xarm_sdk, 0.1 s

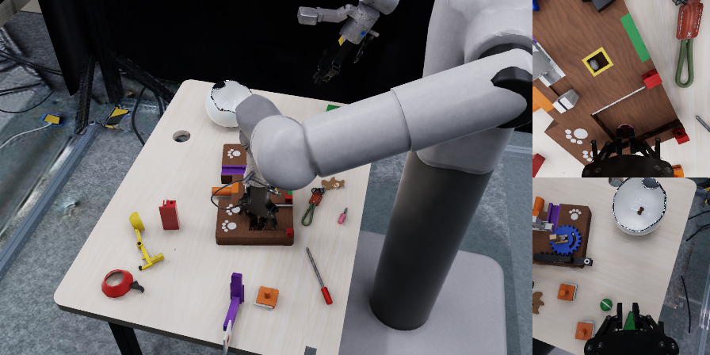R 310 -302 151, 47 17 -87, 34 -94 0, 16. L 369 112 32, 2 8 -100, -96 27 0, 10. Camera 167 853 984, 17 -67 -72, -97 -24 0
right.set_servo_cartesian([310.0, -301.7, 151.1, -179.8, -29.9, 19.7])
right.set_gripper_position(189)
left.set_servo_cartesian([369.2, 111.8, 32.4, 180.0, 4.9, -105.4])
left.set_gripper_position(127)

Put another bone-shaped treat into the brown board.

right.set_gripper_position(173)
left.set_servo_cartesian([369.1, 111.7, 36.0, 180.0, 4.8, -105.3])
left.set_gripper_position(36)
